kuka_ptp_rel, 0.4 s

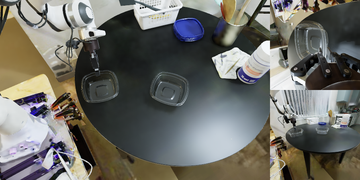R joints 16 26 17 -126 -36 108 76, 380 114 51, -21 -67 -71, 20 68 -70, 22. Camera 279 -439 780, 25 43 -86, 86 -51 -1

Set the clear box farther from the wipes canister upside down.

PTP_REL {A1 -0.03, A2 0.08, A3 0.02, A4 0.11, A5 -0.02, A6 -0.05, A7 0.07}
GRIP(19.5)
